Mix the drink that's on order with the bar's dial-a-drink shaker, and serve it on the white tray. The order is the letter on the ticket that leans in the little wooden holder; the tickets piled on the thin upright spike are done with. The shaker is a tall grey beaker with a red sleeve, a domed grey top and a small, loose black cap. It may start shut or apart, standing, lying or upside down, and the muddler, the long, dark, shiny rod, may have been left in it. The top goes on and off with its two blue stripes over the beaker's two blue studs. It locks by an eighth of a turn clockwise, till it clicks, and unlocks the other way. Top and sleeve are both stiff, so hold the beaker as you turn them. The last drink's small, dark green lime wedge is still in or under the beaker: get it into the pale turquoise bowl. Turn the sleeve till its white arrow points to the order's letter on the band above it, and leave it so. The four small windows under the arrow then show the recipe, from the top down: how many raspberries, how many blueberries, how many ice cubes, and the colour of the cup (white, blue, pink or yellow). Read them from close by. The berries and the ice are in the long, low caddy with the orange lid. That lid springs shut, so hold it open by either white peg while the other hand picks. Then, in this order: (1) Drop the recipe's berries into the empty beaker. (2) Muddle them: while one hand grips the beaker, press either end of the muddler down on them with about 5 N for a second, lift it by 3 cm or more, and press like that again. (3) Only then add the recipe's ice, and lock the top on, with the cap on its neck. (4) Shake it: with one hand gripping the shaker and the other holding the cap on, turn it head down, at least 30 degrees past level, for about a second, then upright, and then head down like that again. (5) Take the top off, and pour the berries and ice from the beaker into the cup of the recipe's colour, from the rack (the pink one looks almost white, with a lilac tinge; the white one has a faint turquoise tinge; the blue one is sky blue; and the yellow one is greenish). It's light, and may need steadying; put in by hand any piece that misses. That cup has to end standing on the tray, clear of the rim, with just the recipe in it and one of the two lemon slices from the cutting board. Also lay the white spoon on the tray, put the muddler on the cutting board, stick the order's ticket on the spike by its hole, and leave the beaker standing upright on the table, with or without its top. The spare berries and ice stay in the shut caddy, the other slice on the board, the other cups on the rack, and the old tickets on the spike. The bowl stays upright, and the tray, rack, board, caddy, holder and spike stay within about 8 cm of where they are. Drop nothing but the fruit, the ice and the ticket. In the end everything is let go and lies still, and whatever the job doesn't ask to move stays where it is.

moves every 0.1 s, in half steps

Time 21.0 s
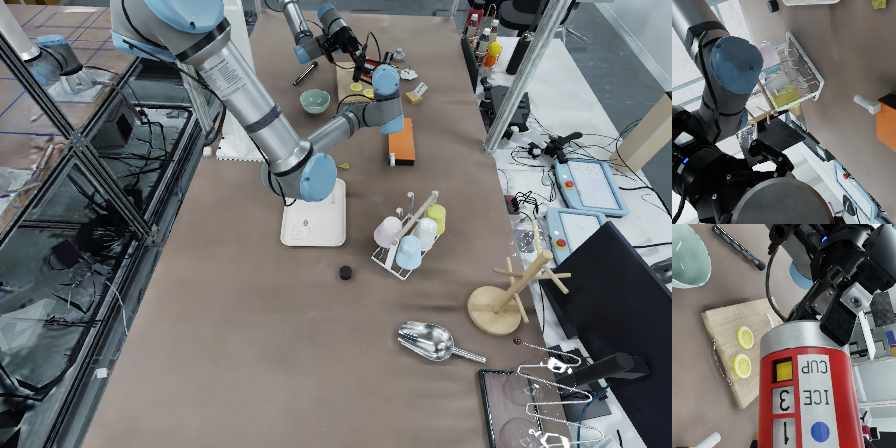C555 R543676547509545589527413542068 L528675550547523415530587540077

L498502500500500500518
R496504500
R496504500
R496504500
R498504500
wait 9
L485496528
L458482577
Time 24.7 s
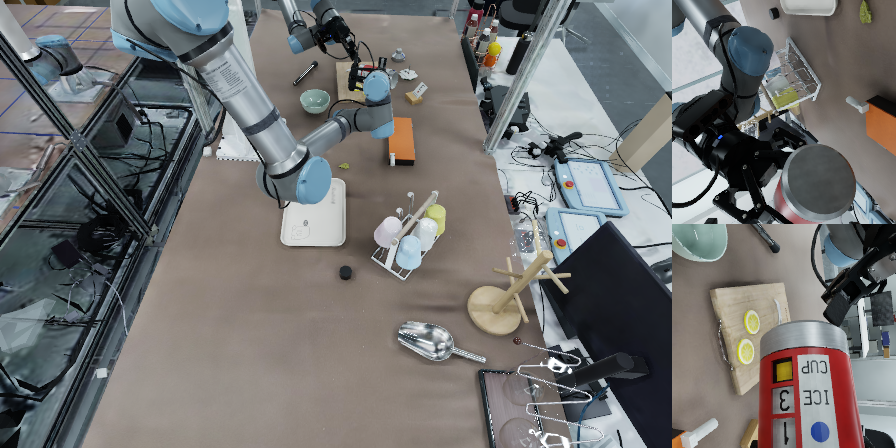C555 R542683550517544588511410543068 L521671563547523415530587540087

R481590512487498435490
R477596509482498430490
R470602503477498424490
R465604496473498421490
R461604490467498419490
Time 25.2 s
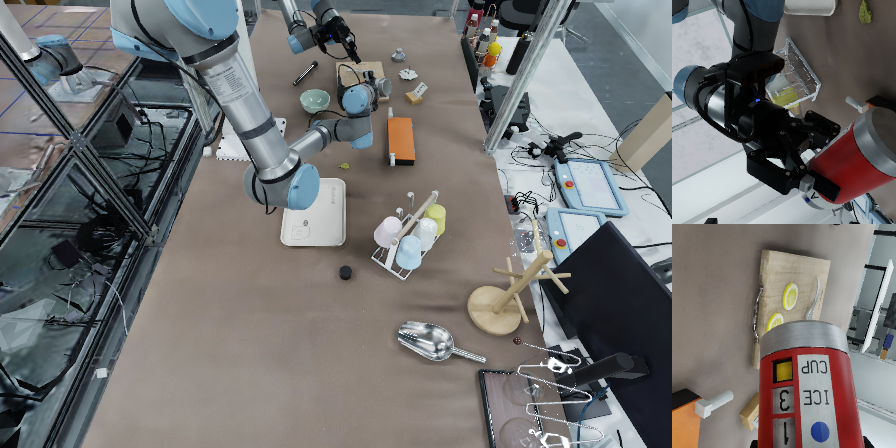C555 R538697551532543584477417551068 L521671563547523415530587540087

R456604483463496418490
R451602477457496418490
R448598472455496421490
R446592466451496423490
R443586462449494427490
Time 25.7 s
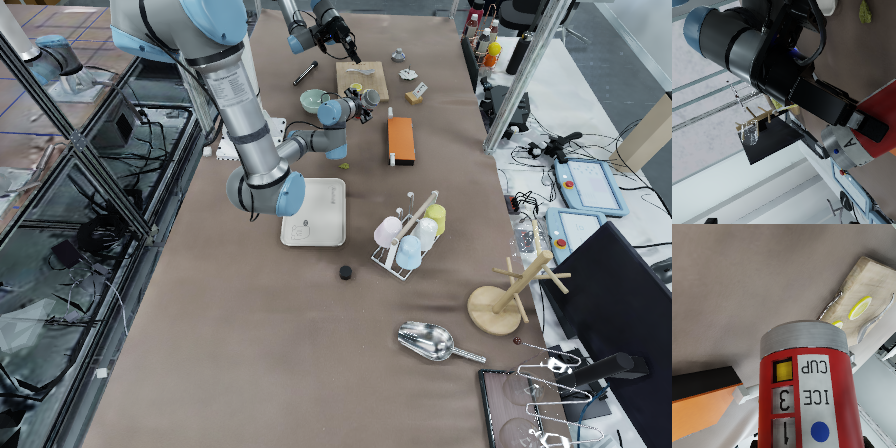C555 R531712548549543576446446565068 L521671563547523415530587540087

R443578458450494431490
R445570458451494437490
R449560457454494445490
R453552459456496451490
R460542464461496460490
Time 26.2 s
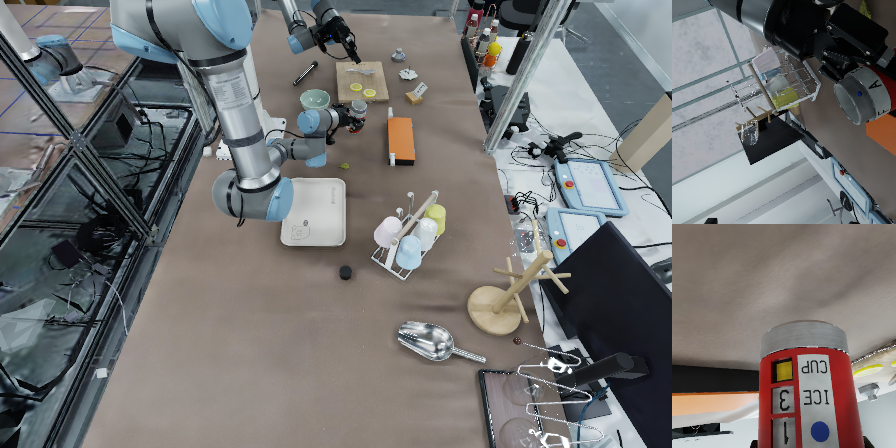C555 R523722543561543567433483572068 L521671563547523415530587540087

R466534470468496467490
R475524477477498476490
R484516484484498486490
R491510489491500491490
R495508493495500494490
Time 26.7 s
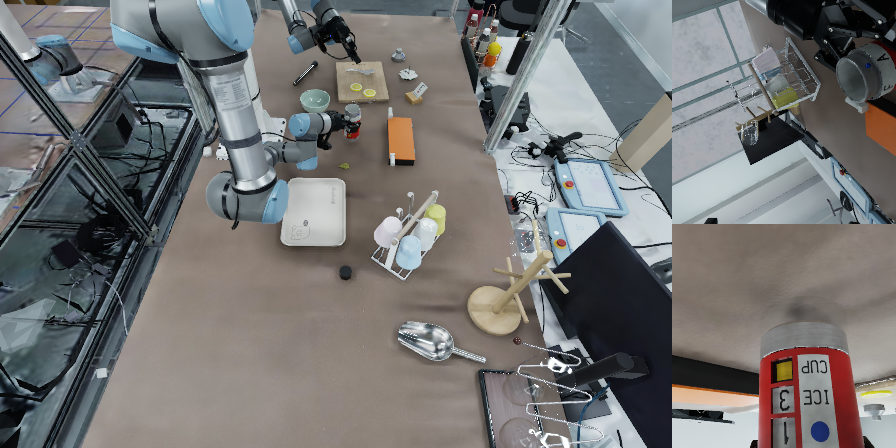C555 R520725540565543563431499572068 L521671563547523415530587540087

R497506494
R498504496
R500504496
R500504496
R500504496
R500506496
R500506496
R500506496
R500504496
R500504496
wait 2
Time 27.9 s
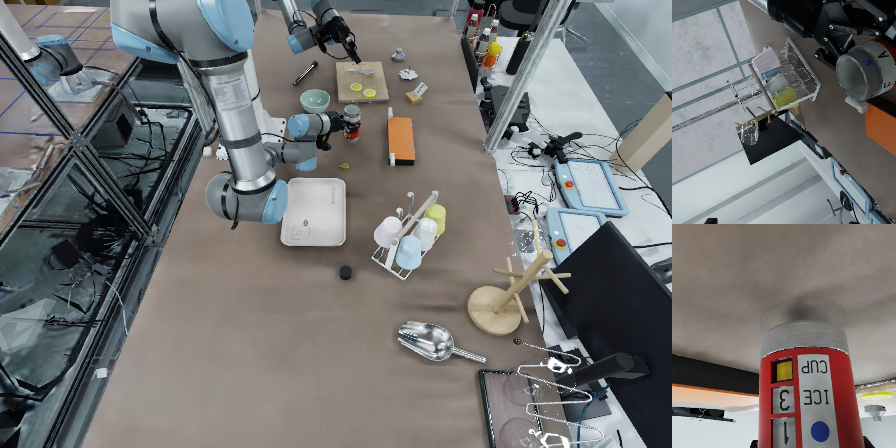C555 R519725539566542563431500572068 L521672563547523415530587540087

R500504498
R500506500
R500508500
R500510500
R500508500
R500508502
R500506502
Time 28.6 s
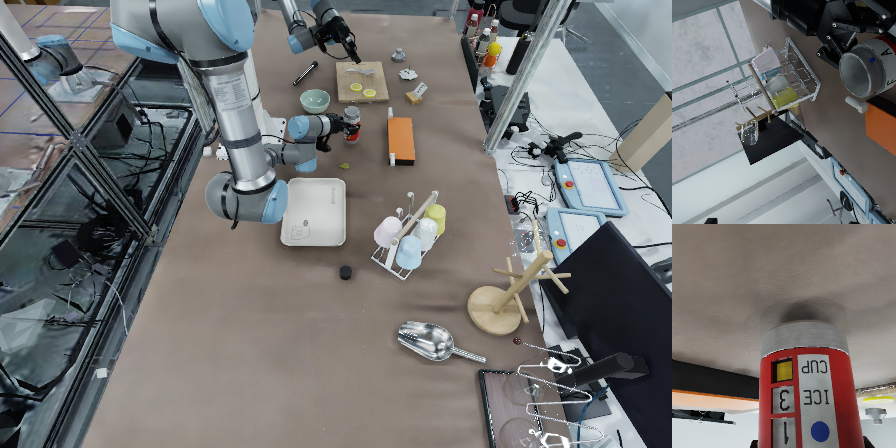C555 R519727539566543562431501572068 L521671563547523415530587540087

R500506502
R500506502
R500506502
R500508502
R500508502
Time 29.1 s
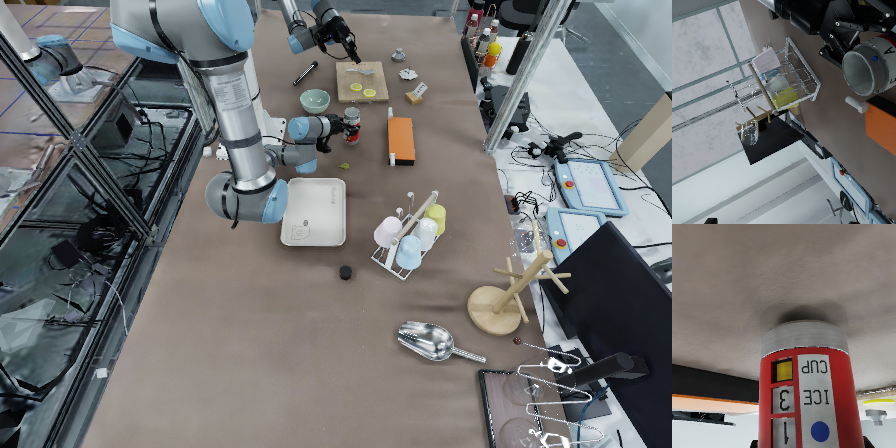C555 R519728539566543562431501572068 L521671563547523415530587540087

R500508502
R500506504
R500502504
hold
hold
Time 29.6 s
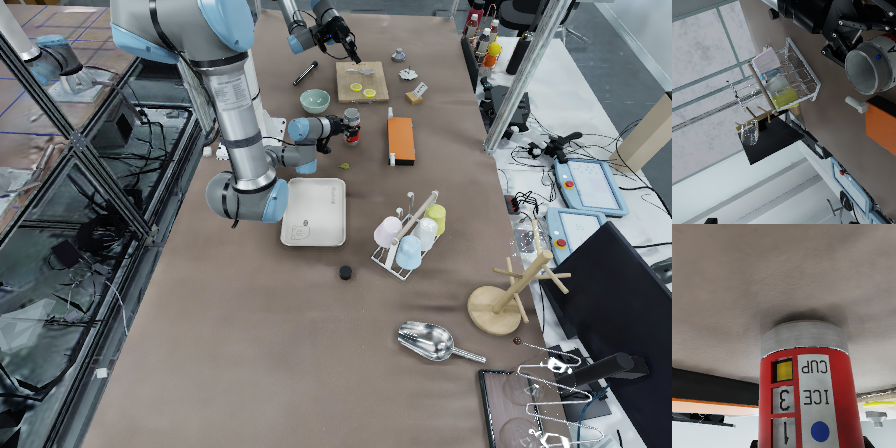C555 R519729539566543562431501572068 L521672563547523415530587540087

hold
L500502498502500500500
L503510492506502497500
L506520481513502492500
L508532467523506489500
L515546454532508484500
L518558442542510481500
L521566433552514476500
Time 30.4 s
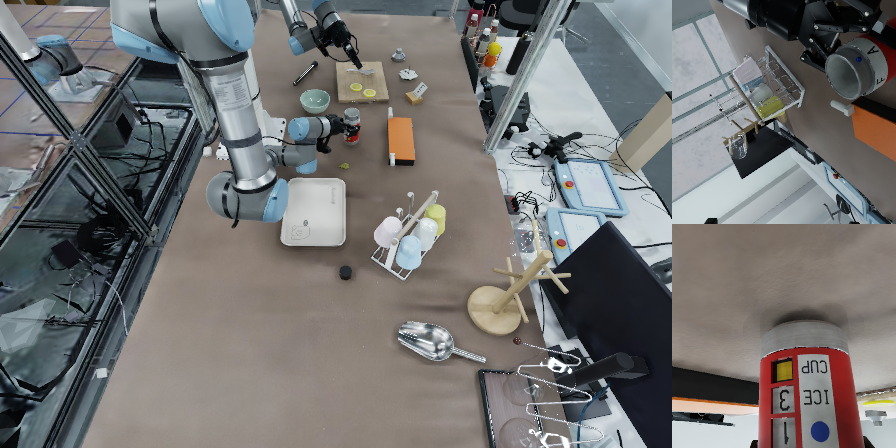C555 R519729539566542563431501572068 L522677558546531417536579550087

L524576427560518475500
L525582423565522472500
L525588421571528472500
L523590423575532473500
L522590425579536473500
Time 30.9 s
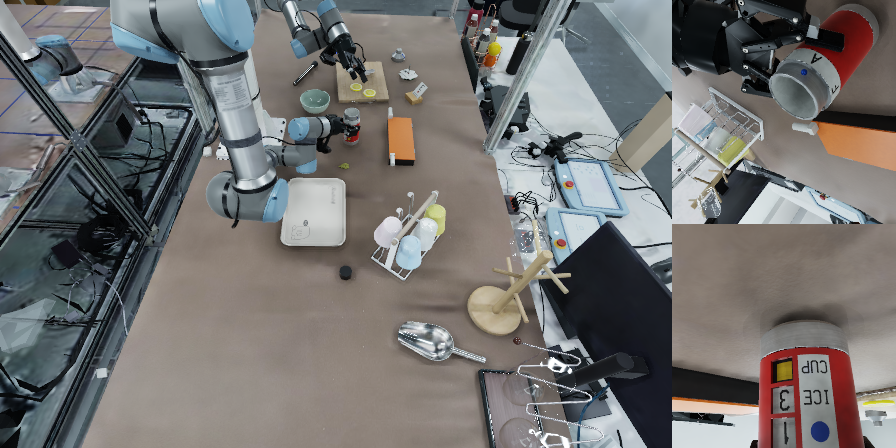C555 R519729539566542563431501572068 L525689546542552426553552567087

L518586431582540477500
L515580438584544478500
L510574447583548483500
L505564455583552487500
L500554464579554491500
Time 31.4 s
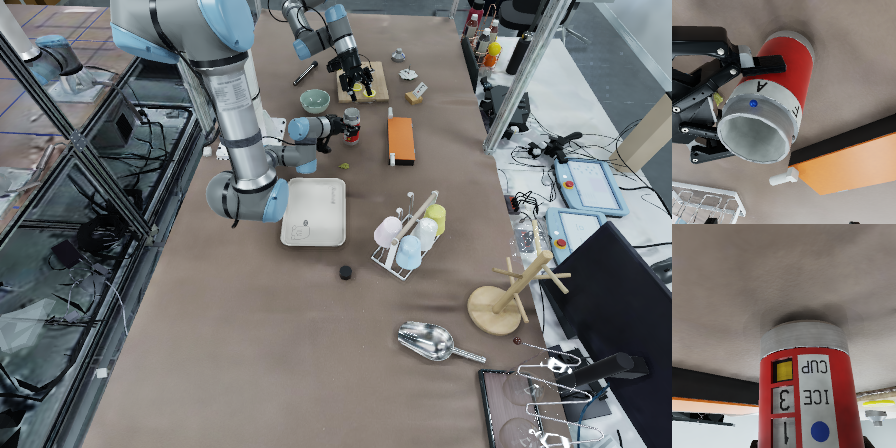C555 R519729539566542563431501572068 L527701537534576445573515567087

L495542472578556495500
L488528481575556502500
L483516488569556506500
L477504495564556511500
L472492501560554513500
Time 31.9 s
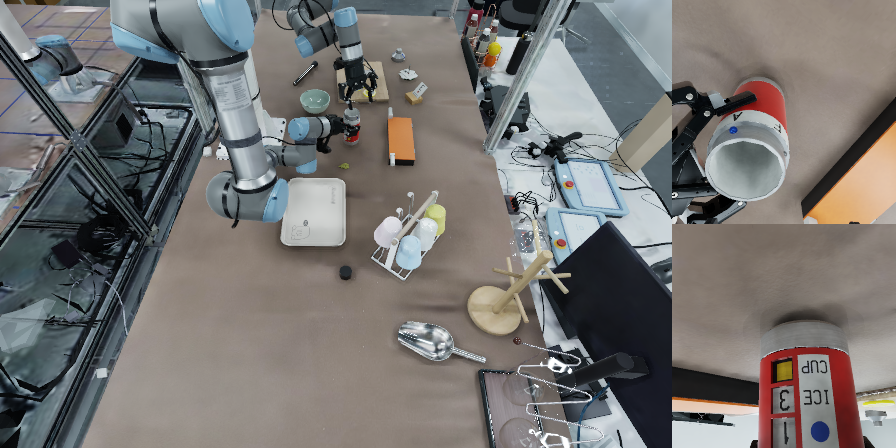C555 R519729539566542563431501572068 L525706533521593470590494544087

L468484506554552516500
L467476510548548517500
L465470512542542519500
L467468512536538518500
L469466512530532519500
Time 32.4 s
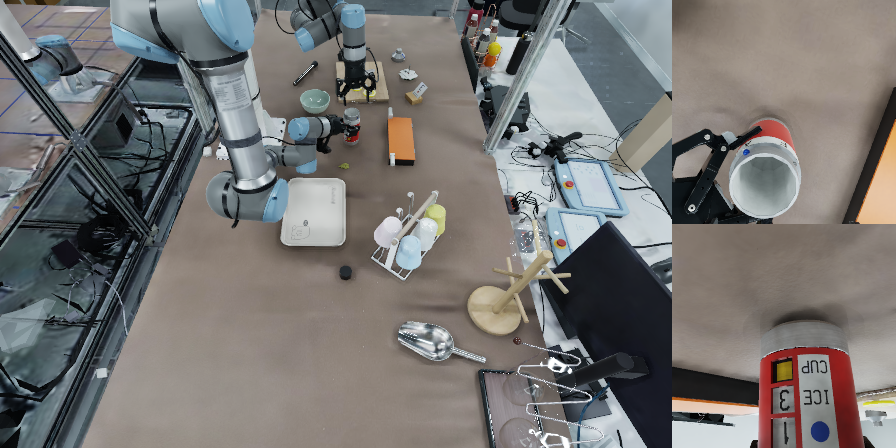C555 R519729539566542562431501572068 L519703535507599490598494519087

L473468511524528515500
L479472508520522514500
L485478506513516511500
L491486505509510507500
L496490502504504504500
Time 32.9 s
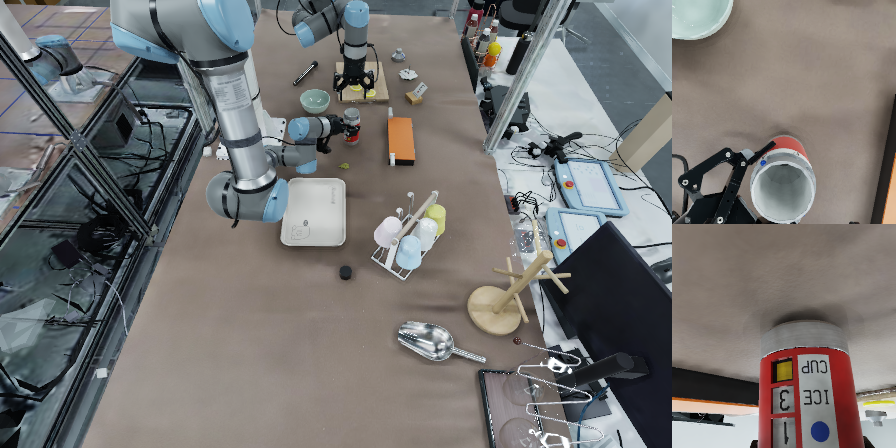C555 R519729539566542562431501572068 L516699536500600499600500508087

L500494502
hold
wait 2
L502534498
L502602498
L500636498
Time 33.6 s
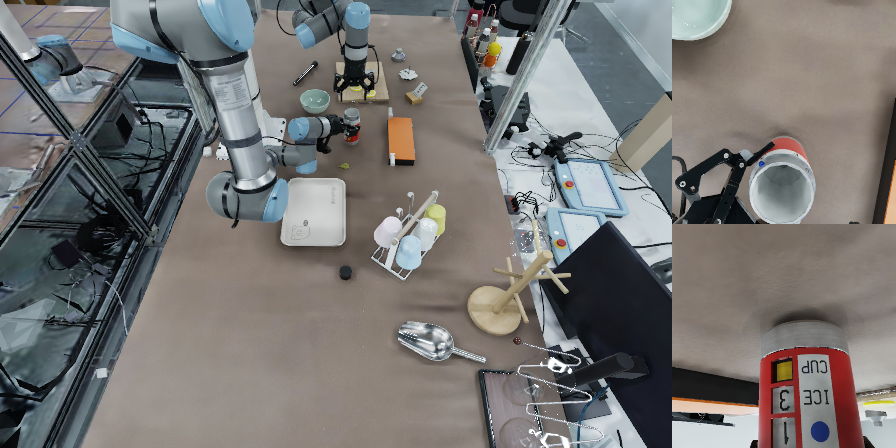C555 R519729539566542562431501572068 L516703536500600500600500507087

L496626500
L496592502
L496554502
L496530502
L496516502
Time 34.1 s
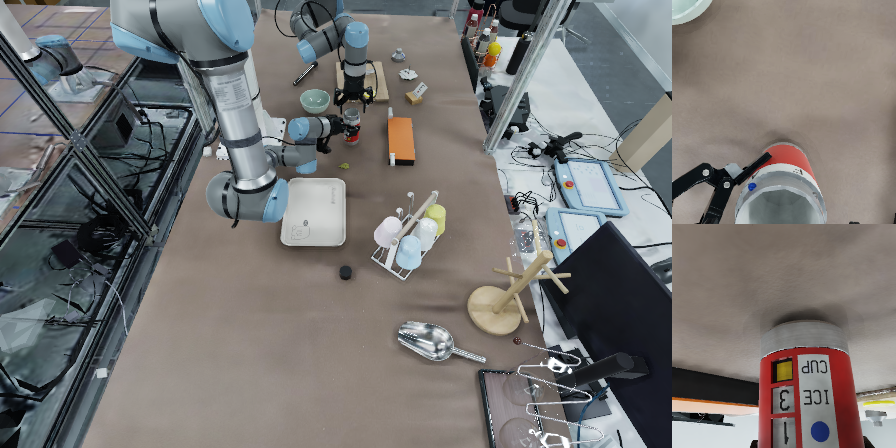C555 R519729539566542562431501572068 L516715535500600500600500508087

L496510502
L496508502
L496506502
L498504500
hold
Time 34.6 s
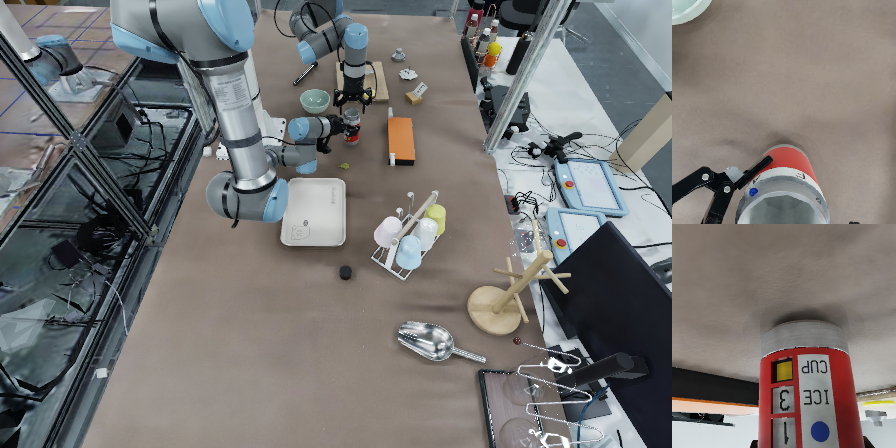C555 R519729539566542562431501572068 L516716536500600500600500507087

hold
hold
L500498500498500500460
L500498500498500500460
L500498500498500500460
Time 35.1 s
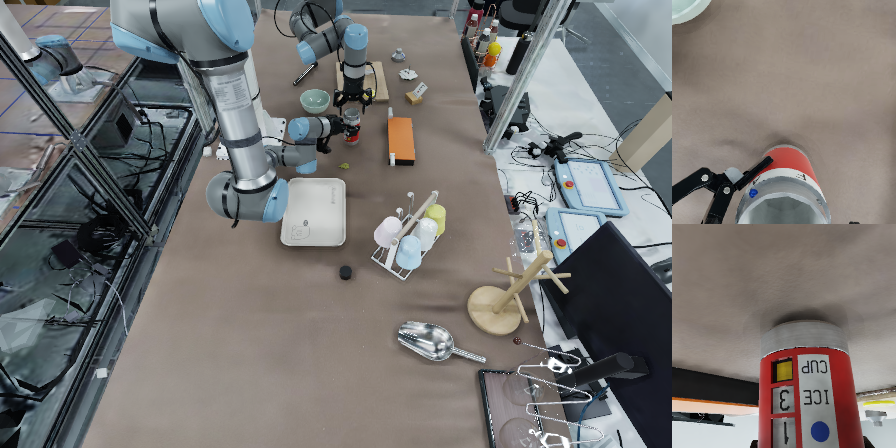C555 R519729539566542562431501572068 L516716536500600500600500507081

hold
L502496498500500500460
L502496500500500500460
L502496500500500500460
L502498500500500500460
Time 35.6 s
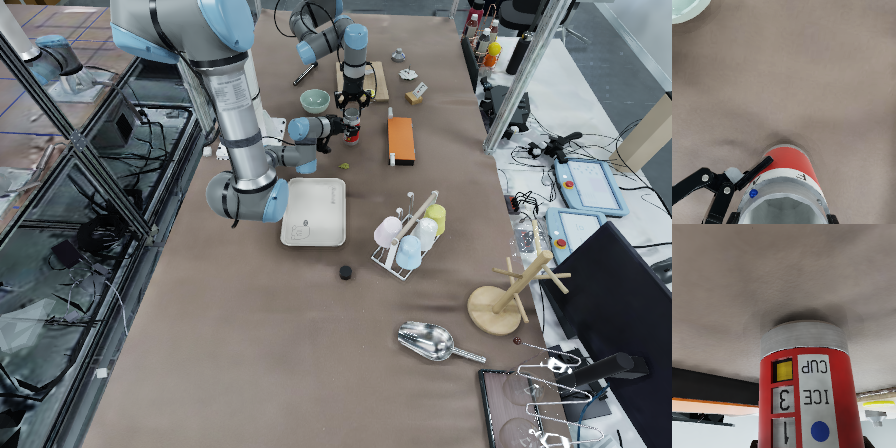C555 R519729539566542562431501572068 L516716536500600499600500507061

L502498500
L502498500
L502498500
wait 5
L502498498
L502500496
L502500496500520500490
L502500496500540500490
L500500496500580500490
L500500496500612500490
L500500496500636500490
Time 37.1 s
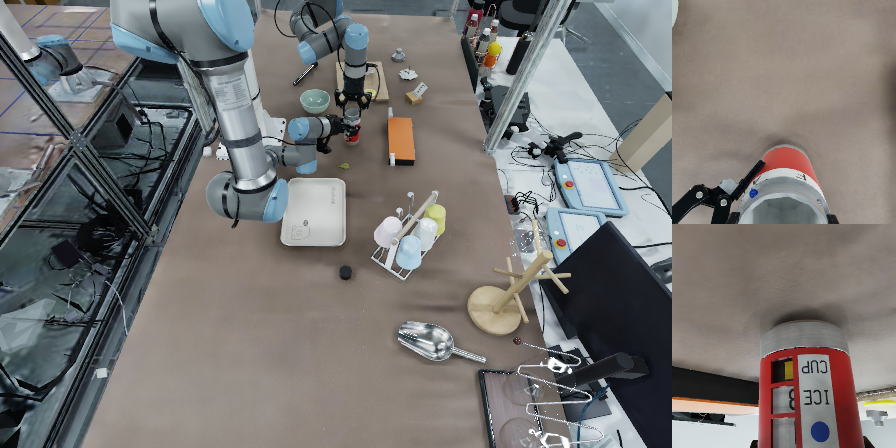C555 R520729539566542562431501572068 L516716536499600500598501479061

L500500496500652500490
L500500496500660500490
L500500496498662500490
L498500496498664500490
L498500496498666500490
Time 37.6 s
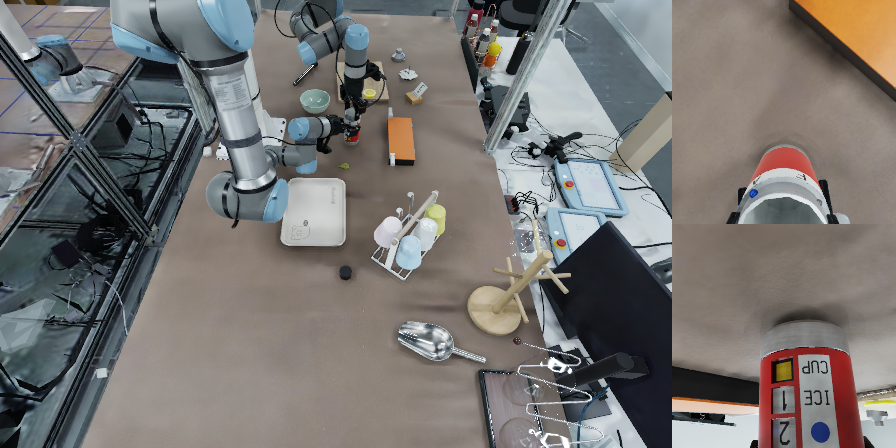C555 R520729539566542562431501572068 L516716536499600500551501414061

L498500496498666500490
L498500496500666500490
L498500496500646500490
L498500496500626500490
L498500498500588500490
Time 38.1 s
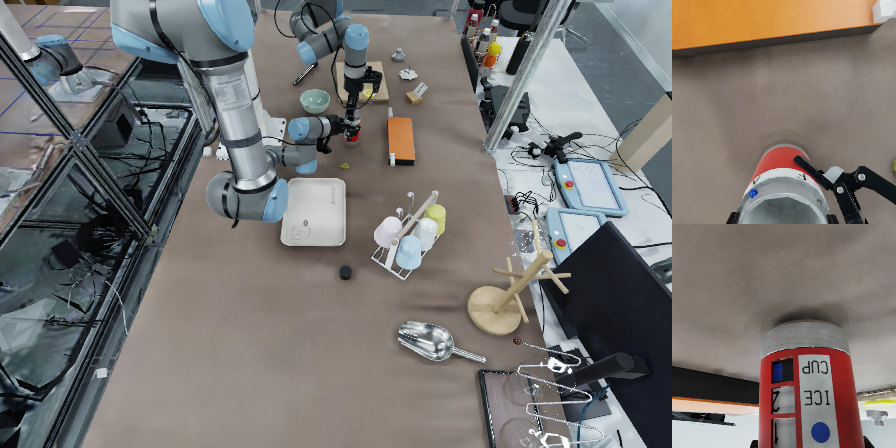C555 R520729539566542562431501572068 L516716536499600501474500404061

L498500498500556500490
L498500498500530500490
L498500496500514500490
L498500496500506500490
hold
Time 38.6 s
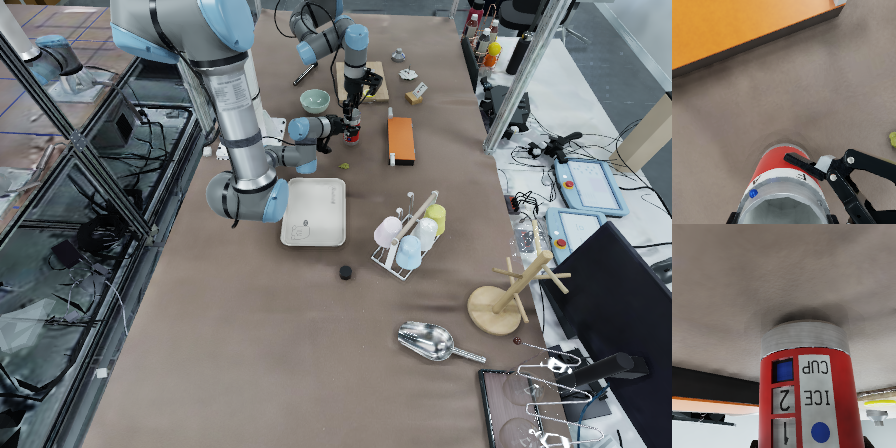C555 R520729539566542562431501572068 L516716536499600501457500410061

hold
hold
L498500496500502498519
L498500498500502498519
L498500498500502498519
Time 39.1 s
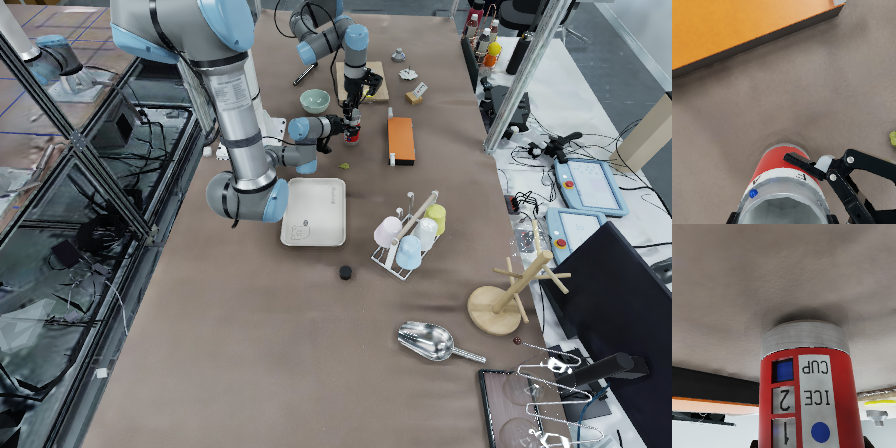C555 R520729539566542562431501572068 L516716536499600501456501410062

L498500498498500500519
L498500496498500500517
L496502498
L496502500
hold
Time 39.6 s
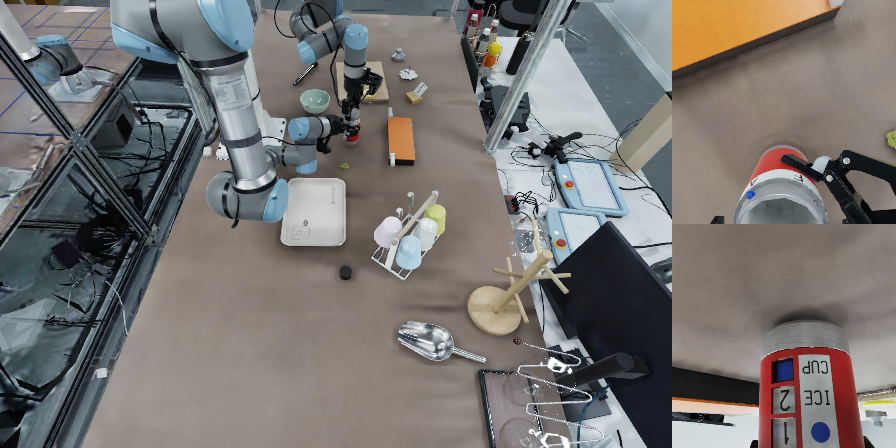C555 R519729539566542562431501572068 L516716536500600500456500410080

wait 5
L498474498
L498446498
L498414498500500500474
L502386498500500500474
L504404498500500500474
L504430500
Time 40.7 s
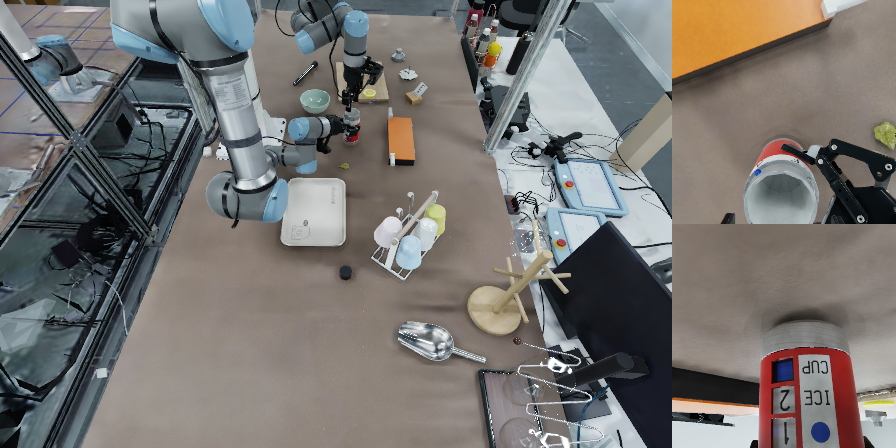C555 R519729539566542562431501572068 L516705536499600500456500410061

L504458500500500500486
L502476500
L502486500
L502492498
L502494498
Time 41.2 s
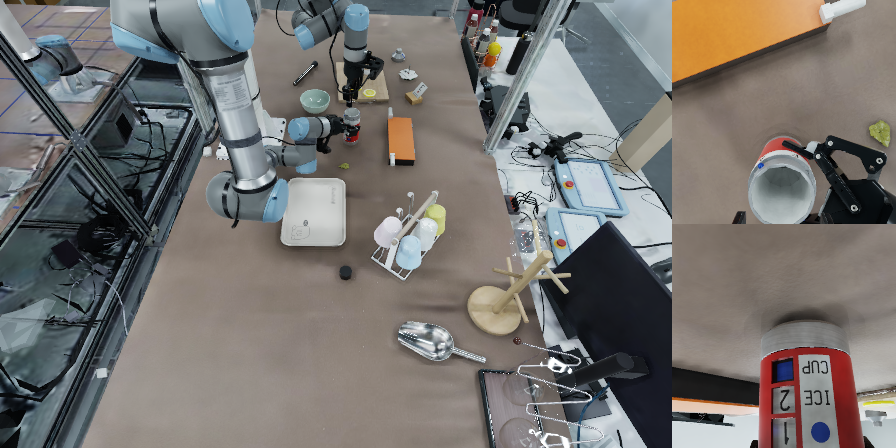C555 R519729539566542562431501572068 L516701536499600500456500410054

L504496498
L504496498
L504496498
L504496500
L504496500
L502496500
hold
R500502500
R500504500
R500504500500500500519
R500504498500500500519
R500502500500500502520
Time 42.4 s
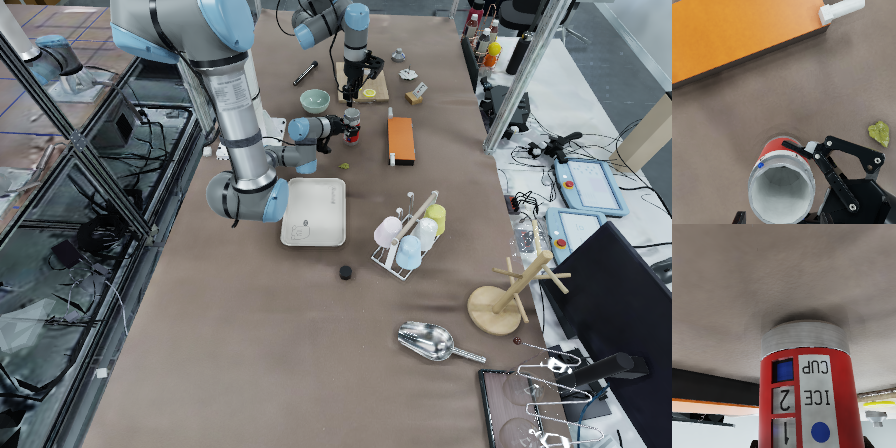C555 R520729539566542562431501572070 L516701536499600500456500410054

R500502500500500502519
R500502500500500502515
hold
hold
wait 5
R486486485
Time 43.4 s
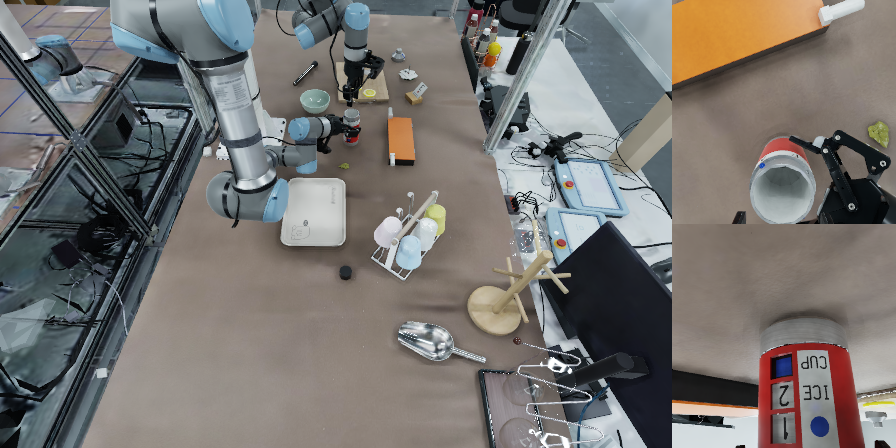C555 R519729539565543563431500572087 L516701536499600500456500410054

R475472475
R455450455
R437434443
R426420432
R421412424
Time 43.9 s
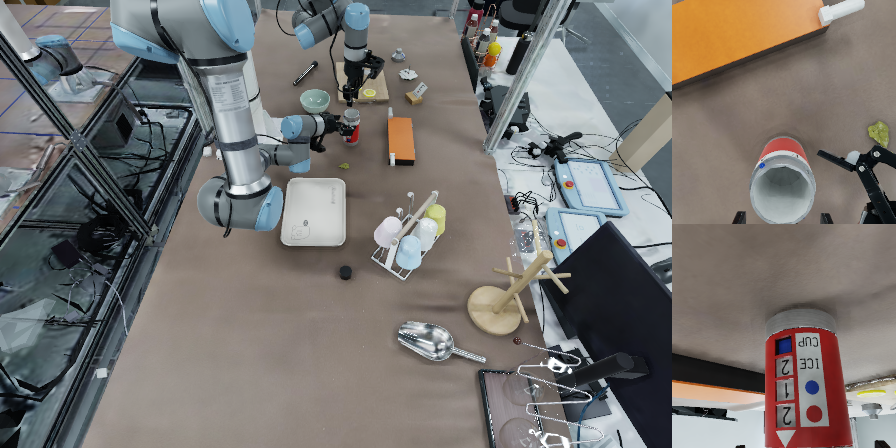C555 R513721533565543563431500572087 L516701536499600500456500410054

R437432441
R457454459
R473474477
R487488487
R491496495
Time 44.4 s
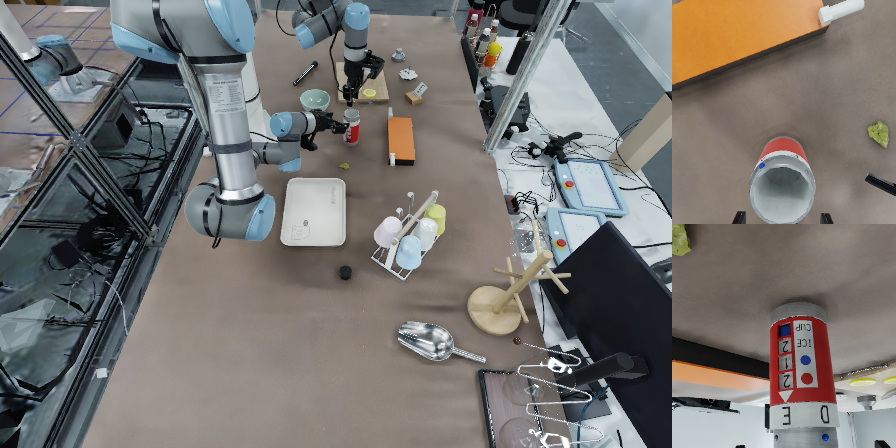C555 R507714527565543563431500572087 L516701535499600500456500410054

R496498498
R496500498
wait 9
R507500495496498496500
R522502479487496491500
R547502454474494485500
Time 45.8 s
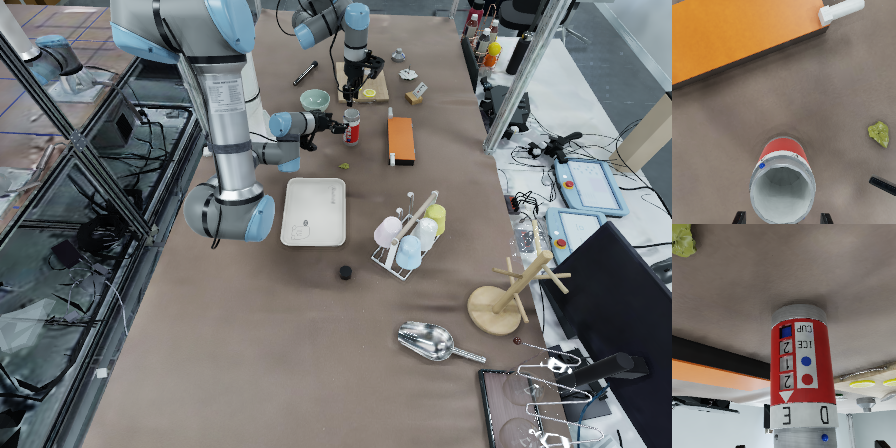C555 R507714526565543562430502572087 L516701536499600500456500410054

R576502423457490477500
R602500390440488469500
R623498359425484464500
R638496329415482461500
R643490307407480462500
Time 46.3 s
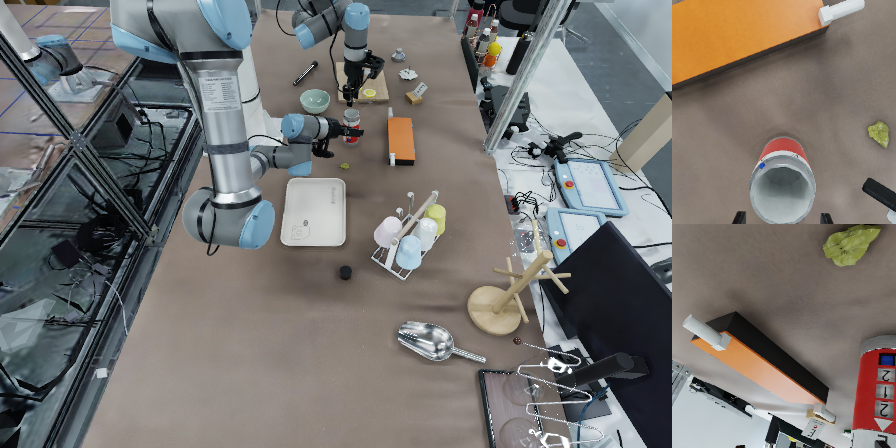C555 R522714509569550552429535561087 L516701536499600500456500410054

R641484289401478465500
R634478278400478471500
R620474277405478475500
R604472285411480482500
R584472303422484487500
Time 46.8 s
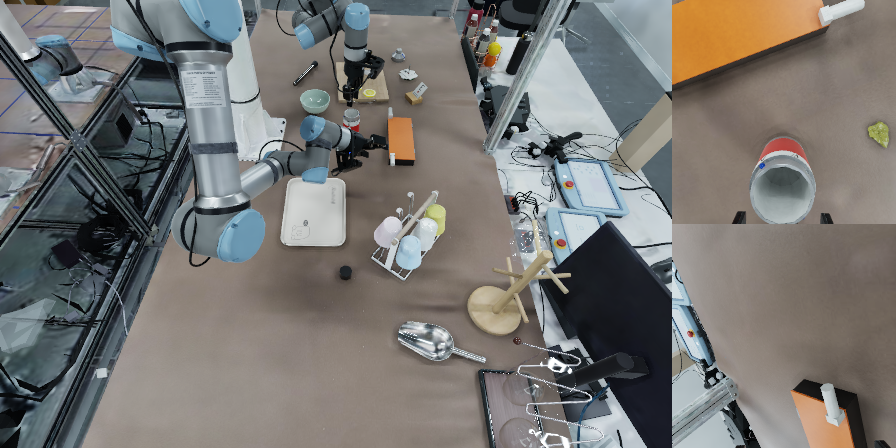C555 R541712477573561532432569526087 L516701536499600500456500410054

R566474334435488491500
R546478376453492495500
R529486418470494497500
R517490452482496500500
R509494475490498499500
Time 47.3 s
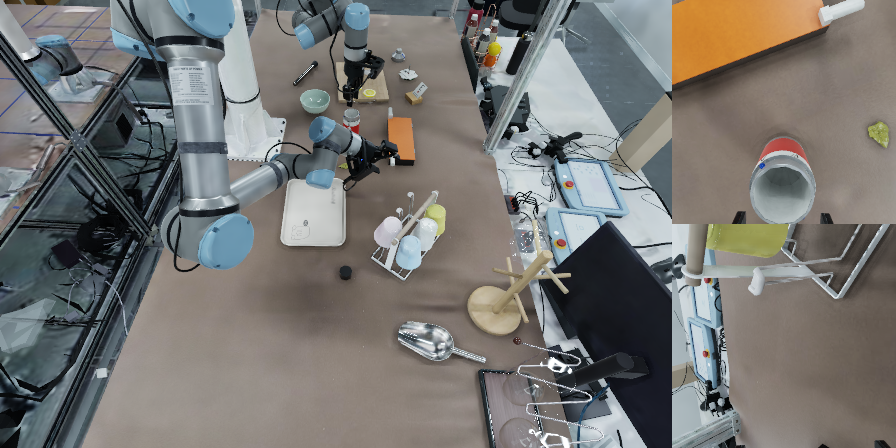C555 R548709459573565520433574505087 L516701536499600500456500410054

R505496487
R503498494
R502498496
R502498496
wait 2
L501512474500494500500
